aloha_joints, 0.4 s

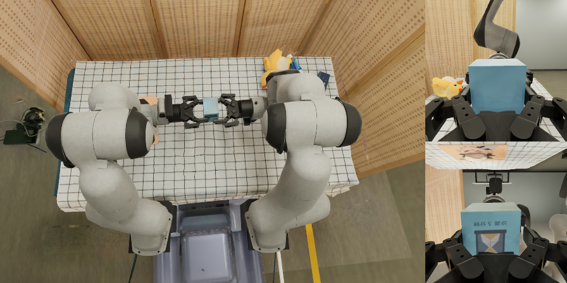R joints 12 18 -17 -140 84 82 -24, 405 -28 213, -8 100 1, -100 -8 0, 81. L joints -15 14 15 -147 -95 88 115, 408 4 216, 8 -100 0, -100 -8 0, 69. Camera -47 2 1170, 32 -2 -95, -2 -100 1
[-0.255, 0.236, 0.263, -2.571, -1.660, 1.540, 2.010, 0.82, 0.204, 0.323, -0.290, -2.448, 1.466, 1.427, -0.418, 0.96]

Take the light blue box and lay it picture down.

[-0.250, 0.240, 0.258, -2.576, -1.656, 1.536, 2.021, 0.34, 0.203, 0.324, -0.292, -2.451, 1.469, 1.431, -0.422, 1.00]
